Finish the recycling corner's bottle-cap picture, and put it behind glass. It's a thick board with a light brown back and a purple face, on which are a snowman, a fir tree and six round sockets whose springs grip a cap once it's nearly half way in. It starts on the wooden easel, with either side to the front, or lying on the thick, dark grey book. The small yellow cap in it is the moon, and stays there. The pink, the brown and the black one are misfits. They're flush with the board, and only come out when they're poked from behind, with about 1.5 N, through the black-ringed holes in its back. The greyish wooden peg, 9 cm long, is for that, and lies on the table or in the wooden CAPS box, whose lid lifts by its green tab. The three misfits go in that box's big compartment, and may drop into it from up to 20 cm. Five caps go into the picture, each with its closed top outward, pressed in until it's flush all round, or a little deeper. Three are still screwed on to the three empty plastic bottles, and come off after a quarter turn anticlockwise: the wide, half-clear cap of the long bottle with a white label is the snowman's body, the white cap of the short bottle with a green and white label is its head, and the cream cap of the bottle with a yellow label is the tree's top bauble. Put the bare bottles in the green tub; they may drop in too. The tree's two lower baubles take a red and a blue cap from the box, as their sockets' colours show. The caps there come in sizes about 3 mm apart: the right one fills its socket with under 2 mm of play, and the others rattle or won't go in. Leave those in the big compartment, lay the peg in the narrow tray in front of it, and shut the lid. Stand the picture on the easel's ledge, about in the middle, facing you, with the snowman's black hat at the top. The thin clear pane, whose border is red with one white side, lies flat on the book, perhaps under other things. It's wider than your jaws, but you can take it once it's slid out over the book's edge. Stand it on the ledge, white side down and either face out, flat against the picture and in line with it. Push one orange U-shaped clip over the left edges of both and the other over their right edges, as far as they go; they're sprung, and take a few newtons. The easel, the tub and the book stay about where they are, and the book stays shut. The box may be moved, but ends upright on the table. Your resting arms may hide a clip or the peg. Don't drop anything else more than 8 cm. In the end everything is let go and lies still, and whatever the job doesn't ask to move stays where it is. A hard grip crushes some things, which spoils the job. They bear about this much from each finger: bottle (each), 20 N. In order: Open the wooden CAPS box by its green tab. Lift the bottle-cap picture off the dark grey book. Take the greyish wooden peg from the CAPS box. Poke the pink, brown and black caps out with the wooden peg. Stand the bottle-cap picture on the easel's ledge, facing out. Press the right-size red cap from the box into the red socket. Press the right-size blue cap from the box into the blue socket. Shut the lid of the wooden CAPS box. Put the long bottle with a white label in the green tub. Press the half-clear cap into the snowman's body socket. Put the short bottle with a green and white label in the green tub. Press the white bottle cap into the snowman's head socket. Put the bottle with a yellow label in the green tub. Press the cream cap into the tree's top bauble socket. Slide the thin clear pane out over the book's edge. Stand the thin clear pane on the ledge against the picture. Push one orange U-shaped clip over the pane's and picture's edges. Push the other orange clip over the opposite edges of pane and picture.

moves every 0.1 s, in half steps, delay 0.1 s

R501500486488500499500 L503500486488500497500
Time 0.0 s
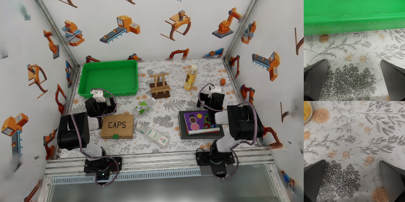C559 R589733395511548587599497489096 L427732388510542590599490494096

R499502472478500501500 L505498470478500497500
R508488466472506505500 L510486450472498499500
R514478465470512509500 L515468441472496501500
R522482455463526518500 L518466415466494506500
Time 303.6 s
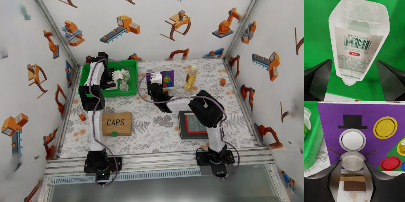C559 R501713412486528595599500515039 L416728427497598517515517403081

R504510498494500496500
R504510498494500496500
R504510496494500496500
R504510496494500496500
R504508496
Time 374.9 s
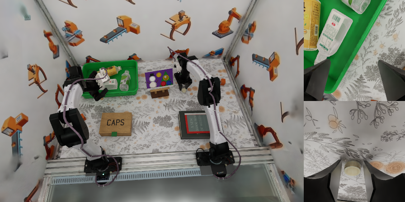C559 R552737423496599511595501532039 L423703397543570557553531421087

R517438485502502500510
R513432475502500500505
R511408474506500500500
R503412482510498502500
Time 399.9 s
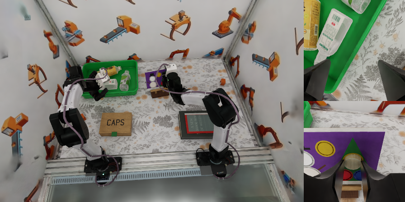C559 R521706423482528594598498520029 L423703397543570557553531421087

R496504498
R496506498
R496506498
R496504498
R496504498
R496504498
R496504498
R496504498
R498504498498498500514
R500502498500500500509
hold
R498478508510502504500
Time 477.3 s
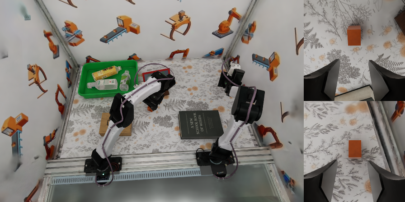C559 R621724427516552584598499482055 L502721376467593515547502588053

L485510519514496509500
L489504524516496507500
L491504524516496507500
L493502522514496505500
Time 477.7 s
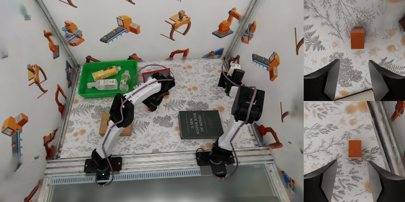C559 R621724427516552584598499482055 L500722376465592514546504589053

L497500520512498503500
L499500514508498500500
L500498508
hold
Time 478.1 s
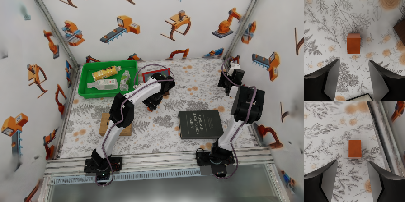C559 R621724427516552584598499482055 L500723378463591518545500590053

hold
L502496498
L502496498
L500496498
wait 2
L502496498
L502496498
hold
L516492507497530488500
L529488513491560478500
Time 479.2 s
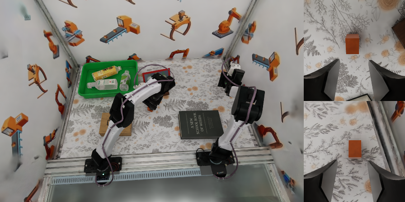C559 R621724427516552584598499482055 L500723378463591519545500589053

L535480516489586469500
L533466522492598466500
L527460521496604466500
L525462517498606466500
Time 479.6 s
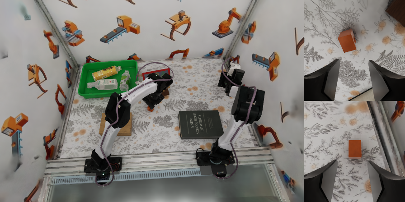C559 R621724427516552584598499482055 L501722379479595523573500569053

L524468511499606470500
L524472509501608470500
L524472507505608470500
L522472507507608468500
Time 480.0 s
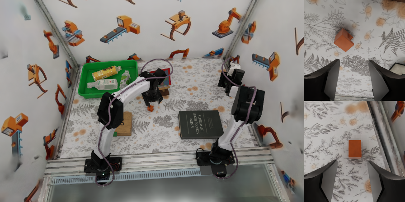C559 R621724427516552584598499482055 L501720379501598522595493529053

L522470505510608466500
L522470505512608464500
L524472505514608461500
L526472503514606457500
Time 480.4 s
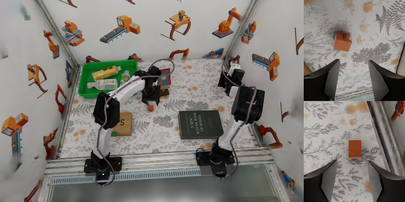C559 R621724427516552584598499482055 L500718379521597515597482483053

L524472503516606451500
L524472503517604445500
L520476503521602443500
L518480501523600439500
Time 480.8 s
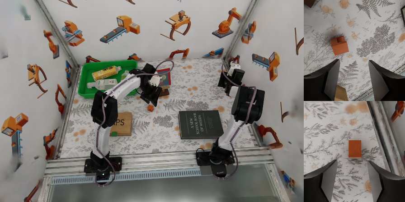C559 R621724427516552584598499482055 L499717380542591503575467442053

L514486497525598439500
L510492494527598439500
L504500490529594439500
L499508486529592439500
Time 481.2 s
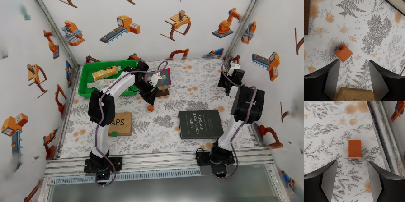C559 R621724427516552584598499482055 L498715382561579491534464413053

L489514481529590441500
L481516477531588441500
L477512485533584441500
L476502495535580438500
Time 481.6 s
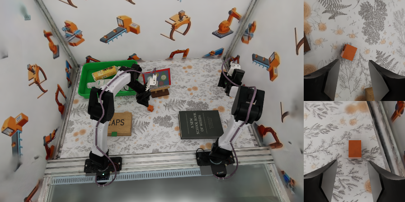C559 R621724427516552584598499482055 L493718381569568475489476404053

L482506509529558443500
L485512513520538449500
L504516502510524460500
L520516497505516468500
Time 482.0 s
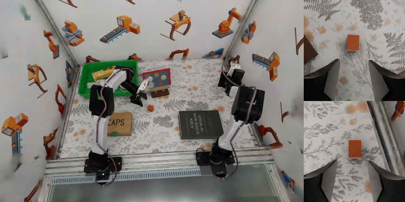C559 R621724427516552584598499482055 L487722384573559465459495409053

L529508489501510476500
L527504487495504482500
L523506487491502484500
L523504487491500486500
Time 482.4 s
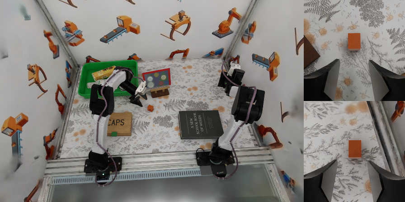C559 R621724427516552584598499482055 L487723385574557464455502411053

L523504489491500486500
L523504489491500486500
L523504489491500486500
L523504489491500486500
L519504489491500488500
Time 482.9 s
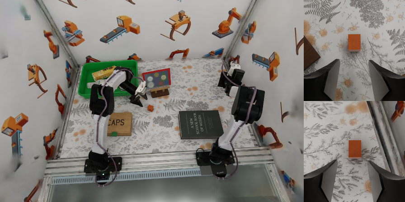C559 R621724427516552584598499482055 L488723385575555463455502411053

L515504489492500492500
L508500492496500494500
L504496496
hold
